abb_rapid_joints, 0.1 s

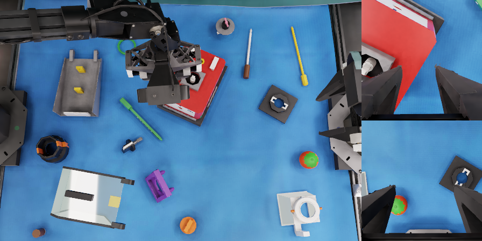R joints 7 -52 49 -3 64 6, -10 -266 224, 0 49 -87, 100 0 0, 59. L joints 14 20 -1 -12 68 105, 98 27 117, -11 -7 -99, -8 99 -6, 32. Camera -153 3 790, 22 -1 -97, 1 -100 1
T_ROB_R: MoveAbsJ [6.8,-51.9,48.5,-2.9,63.5,5.9], vmax, fine, tool0;
T_ROB_R: g_MoveTo 58.8;
T_ROB_L: MoveAbsJ [13.6,20.2,-1.5,-11.9,67.6,104.8], vmax, fine, tool0;
T_ROB_L: g_MoveTo 32.4;

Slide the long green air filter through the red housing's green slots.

T_ROB_R: g_MoveTo 59.5;
T_ROB_L: MoveAbsJ [15.5,14.7,9.5,-14.8,61.4,97.6], vmax, fine, tool0;
T_ROB_L: g_MoveTo 30.0;
